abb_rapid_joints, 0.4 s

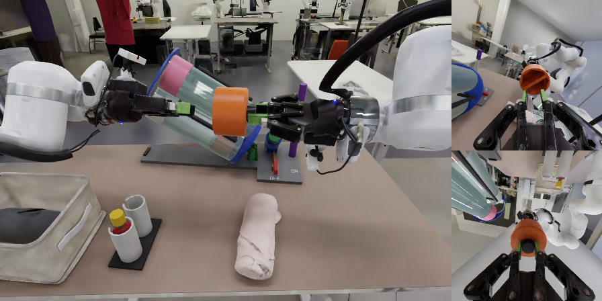R joints 26 -34 -9 -155 100 115 47, 369 -94 339, 15 99 0, -98 15 -15, 33. L joints -19 -12 6 -137 -91 96 93, 395 45 338, -16 -99 -1, -83 13 54, 34. Camera -94 -39 568, 82 1 -57, 0 -100 -2
T_ROB_R: MoveAbsJ [25.7,-34.3,-9.3,-155.2,100.2,115.5,47.0], vmax, fine, tool0;
T_ROB_R: g_MoveTo 32.6;
T_ROB_L: MoveAbsJ [-19.4,-12.4,6.2,-136.7,-91.0,95.6,93.0], vmax, fine, tool0;
T_ROB_L: g_MoveTo 33.9;

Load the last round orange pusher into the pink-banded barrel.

T_ROB_R: g_MoveTo 0.3;
T_ROB_L: MoveAbsJ [-19.6,-12.6,6.1,-136.8,-91.2,96.0,122.2], vmax, fine, tool0;
T_ROB_L: g_MoveTo 34.5;
